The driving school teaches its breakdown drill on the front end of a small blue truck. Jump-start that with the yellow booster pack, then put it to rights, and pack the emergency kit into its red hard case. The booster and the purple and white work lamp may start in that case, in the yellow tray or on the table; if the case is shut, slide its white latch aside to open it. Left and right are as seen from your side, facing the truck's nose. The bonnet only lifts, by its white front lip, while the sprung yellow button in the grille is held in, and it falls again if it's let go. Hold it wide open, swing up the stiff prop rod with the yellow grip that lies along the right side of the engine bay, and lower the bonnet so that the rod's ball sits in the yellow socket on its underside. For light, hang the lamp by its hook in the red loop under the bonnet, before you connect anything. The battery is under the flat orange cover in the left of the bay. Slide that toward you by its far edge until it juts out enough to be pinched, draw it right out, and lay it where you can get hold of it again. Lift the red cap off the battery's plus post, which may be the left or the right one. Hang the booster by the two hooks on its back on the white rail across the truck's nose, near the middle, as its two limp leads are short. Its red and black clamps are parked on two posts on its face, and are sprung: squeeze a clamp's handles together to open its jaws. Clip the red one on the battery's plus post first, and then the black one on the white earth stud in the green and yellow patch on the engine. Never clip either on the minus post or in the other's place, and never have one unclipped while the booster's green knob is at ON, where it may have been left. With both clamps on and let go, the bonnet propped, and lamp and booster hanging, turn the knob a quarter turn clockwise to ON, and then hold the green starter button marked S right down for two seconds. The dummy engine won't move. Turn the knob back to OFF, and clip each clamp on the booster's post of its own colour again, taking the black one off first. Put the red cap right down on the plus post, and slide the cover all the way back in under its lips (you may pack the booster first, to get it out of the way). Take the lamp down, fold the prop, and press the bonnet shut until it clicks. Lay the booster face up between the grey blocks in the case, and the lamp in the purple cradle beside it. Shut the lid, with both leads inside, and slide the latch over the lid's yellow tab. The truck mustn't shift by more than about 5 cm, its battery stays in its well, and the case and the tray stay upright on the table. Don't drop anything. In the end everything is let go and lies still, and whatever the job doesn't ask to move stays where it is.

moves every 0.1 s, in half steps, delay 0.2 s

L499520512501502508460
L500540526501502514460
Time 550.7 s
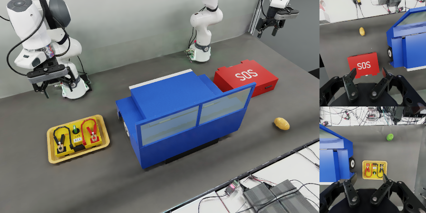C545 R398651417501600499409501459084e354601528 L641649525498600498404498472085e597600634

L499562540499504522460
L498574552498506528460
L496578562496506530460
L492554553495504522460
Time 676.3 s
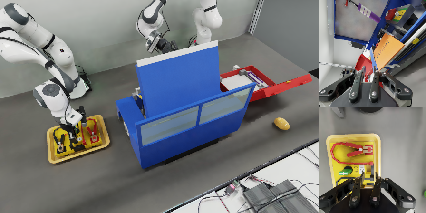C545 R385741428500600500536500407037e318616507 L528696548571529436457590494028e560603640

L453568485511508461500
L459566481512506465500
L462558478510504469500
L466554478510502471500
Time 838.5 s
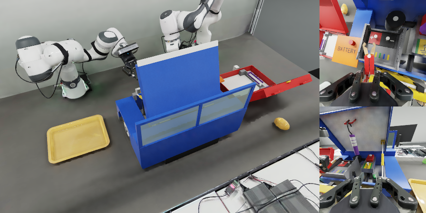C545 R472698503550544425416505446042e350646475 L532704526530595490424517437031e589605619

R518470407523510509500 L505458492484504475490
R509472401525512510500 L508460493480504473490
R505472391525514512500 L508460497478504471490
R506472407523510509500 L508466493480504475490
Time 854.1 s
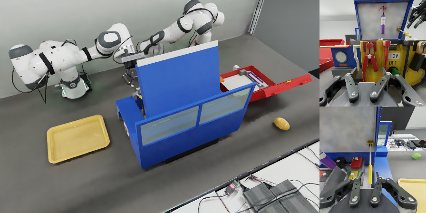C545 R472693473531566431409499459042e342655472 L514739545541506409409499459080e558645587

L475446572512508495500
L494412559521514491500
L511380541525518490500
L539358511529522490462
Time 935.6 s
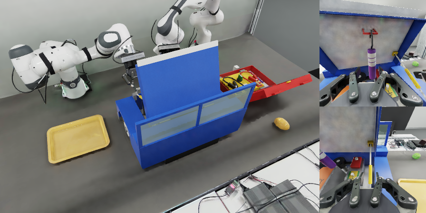C545 R472693473531566431409499459042e342655472 L519684484520517403402500480062e579607616

L495532460508500499500
L494532464508500499500
L492530470508500497500
L492528472508502497500
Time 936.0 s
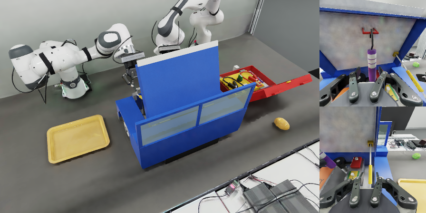C545 R472693473531566431409499459042e342655472 L519684481520517404402499479062e579608614

L492528474508502497500
L492528476506502498500
L493528478506500500500
L493528484
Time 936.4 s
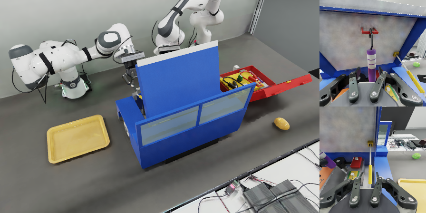C545 R472693473531566431409499459042e342655472 L519685480520517404402500479062e579609613

L493520490
L494508496
L494498502
L496492506
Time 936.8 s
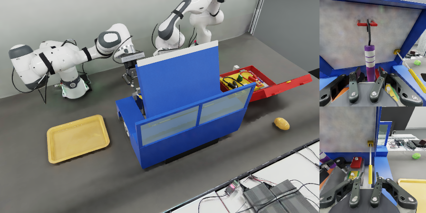C545 R472693473531566431409499459042e342655472 L519689477521520404402500479062e580611609

L498490506
L502492506
L506492506
L506492506
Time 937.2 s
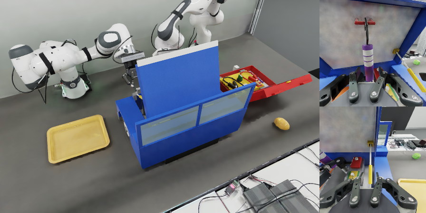C545 R472693473531566431409499459042e342655472 L518689477520520404402500480062e580612608

L506492506
L506492506
L504492506
L504492506
L504496506
L504500506
L504504506
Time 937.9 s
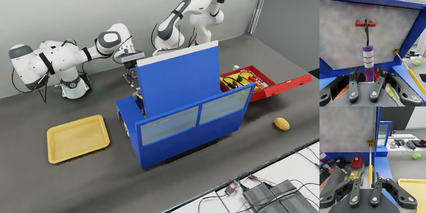C545 R472693473531566431409499459042e342655472 L518688477520519404402500479062e580611609

L502504506
L502504506
L502502504
hold
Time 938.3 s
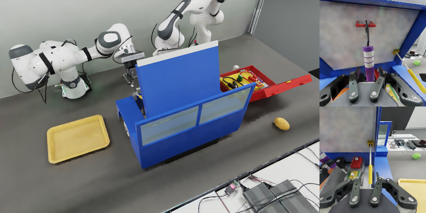C545 R472693473531566431409499459042e342655472 L518688477520519404402501480062e580611609

hold
hold
hold
hold
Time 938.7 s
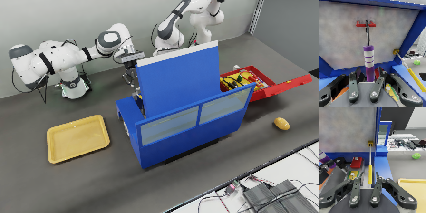C545 R472693473531566431409499459042e342655472 L518688478520519404402501479062e580611609

hold
L500500500502500500460
L500500500502500500460
L500500500502500500460
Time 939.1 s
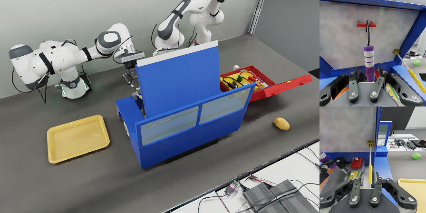C545 R472693473531566431409499459042e342655472 L518688478520519404402500479062e580611609

L500502500502500500460
L500502500502500500470
L500502500502500500470
L500502500502500500470
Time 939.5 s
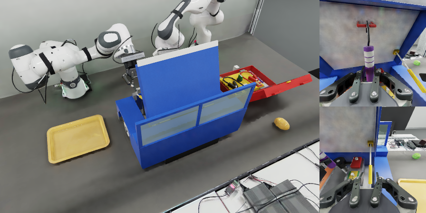C545 R472693473531566431409499459042e342655472 L518688478520519404402500479030e580611609

hold
hold
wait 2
L500490498
L502478498
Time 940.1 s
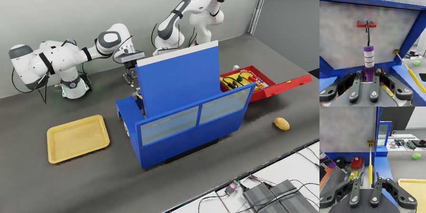C545 R472693473531566431409499459042e342655472 L518688478520519404402500479030e580611610

L502466498
L502454496
L500450494
L499448492
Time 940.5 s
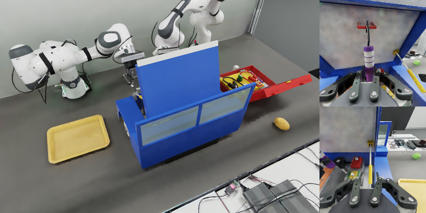C545 R472693473531566431409499459042e342655472 L518686478521521404402500479030e579610611

L497460492
L497474490
L494484498
L491492509
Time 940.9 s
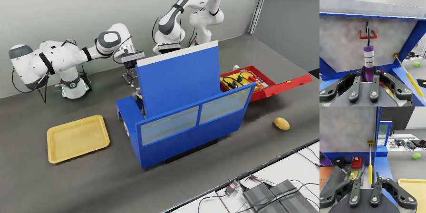C545 R472693473531566431409499459042e342655472 L519681479521520404402500479030e579608614

L484492523
L478492538
L477490550
L480488555
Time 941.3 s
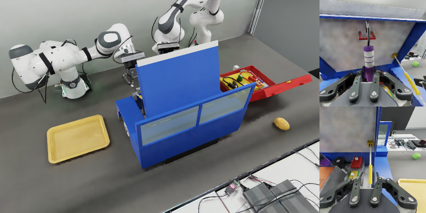C545 R472693473531566431409499459042e342655472 L517681480520521404402499479030e579607615

L498488564499496492490
L517490571505494486490
L541492575513490479490
L557490576516488475490
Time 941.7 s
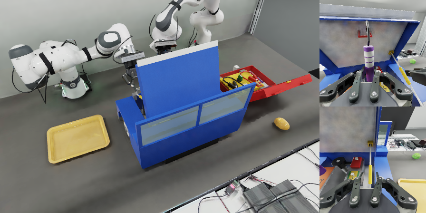C545 R472693473531566431409499459042e342655472 L514682490521525405402501479030e577605621

L561488568516490475490
L567488566518488477490
L572490563520488477490
L568492558520488477490
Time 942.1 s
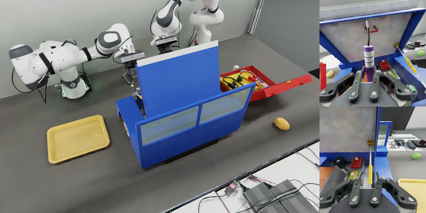C545 R472693473531566431409499459042e342655472 L521684499529532410404513474030e576601630

L570490555521486479490
L574490557521484479490
L574488553519486481490
L580484551519484481490
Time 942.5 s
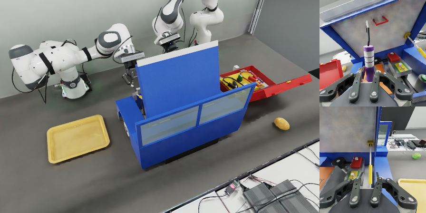C545 R472693473531566431409499459042e342655472 L531685509540540418409526468030e574599640

L587484548519482481490
L591482548519480481490
L566482532513486485490
L566482532513486487490
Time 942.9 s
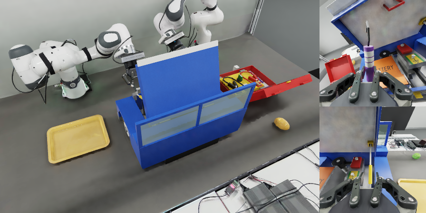C545 R472693473531566431409499459042e342655472 L542686517551547428414537463030e573598648

L570484533515484489490
L583484539517482487490
L566482530513486489490
L570482529513486491490
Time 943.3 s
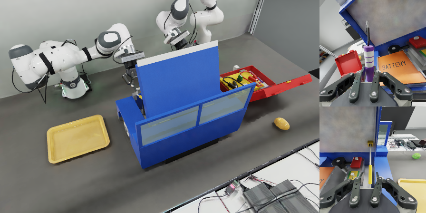C545 R472693473531566431409499459042e342655472 L553686523559551438420543459030e573598653

L574484533515486491490
L585486536517484491490
L568486529514488493490
L570488531514488495490
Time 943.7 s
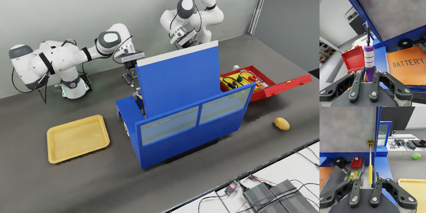C545 R472693473531566431409499459042e342655472 L564686527565555448424548456030e573597657

L574490533514486495490
L585490536516484497490
L568490529514488497490
L572492527514490499490
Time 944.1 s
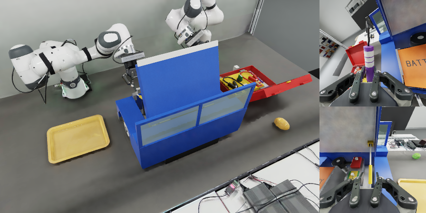C545 R472693473531566431409499459042e342655472 L575687531569558458428551452030e574597660

L576494529516490499490
L586498534516488501490
L570496527514490499490
L572500527514492501490
